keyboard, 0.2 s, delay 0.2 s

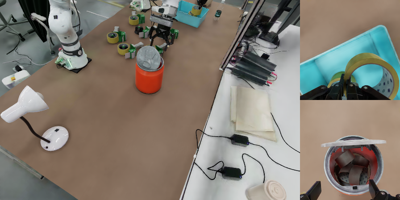R 86 592 798, -20 88 -43, -90 0 43, 88. L 537 723 1644, 0 100 0, -83 0 -56, 8. Camera 863, 5 81 58, 100 -6 0

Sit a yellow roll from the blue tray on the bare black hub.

L> r7 x7
